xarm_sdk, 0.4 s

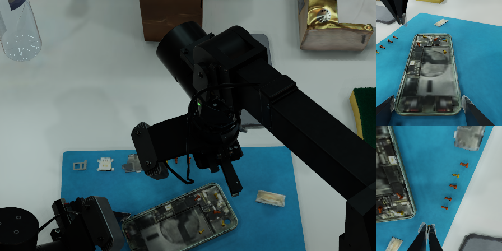R 383 -51 47, 1 1 -100, 96 29 1, 4. L 275 52 12, 38 -83 -41, -91 -41 0, 73. Camera 3 0 860, 47 -2 -88, -1 -100 2
right.set_servo_cartesian([382.7, -51.0, 47.2, 179.3, -0.3, 106.8])
right.set_gripper_position(35)
left.set_servo_cartesian([275.1, 52.5, 12.4, -179.8, -65.7, -65.8])
left.set_gripper_position(728)

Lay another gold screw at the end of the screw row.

right.set_servo_cartesian([384.6, -53.4, 43.5, 180.0, 0.6, 158.1])
right.set_gripper_position(0)
left.set_servo_cartesian([275.2, 52.4, 12.6, -179.9, -65.7, -65.7])
left.set_gripper_position(605)
